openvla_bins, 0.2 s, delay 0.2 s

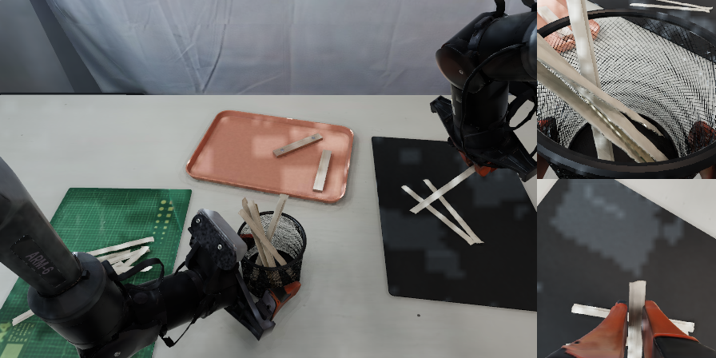R 314 -27 537, 45 47 76, 41 65 -64, 6. L 0 120 508, 72 -11 68, 61 57 -56, 86. Camera 483, -1 -70 -72

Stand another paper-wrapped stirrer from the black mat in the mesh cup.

107 127 114 141 102 103 0 128 128 128 128 128 128 201
